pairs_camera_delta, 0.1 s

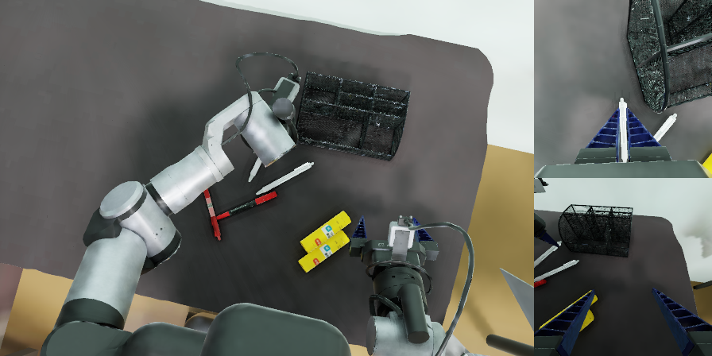R 249 88 1188, 4 -70 72, 100 4 -2, 103. L 15 -100 1281, 12 -9 99, 89 45 -7, 13. Camera 1278, 0 -15 -99

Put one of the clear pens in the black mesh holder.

L: position x=+7 y=-8 z=-24 rotation rx=+2.1 ry=+1.1 rz=-0.7 grip=-13
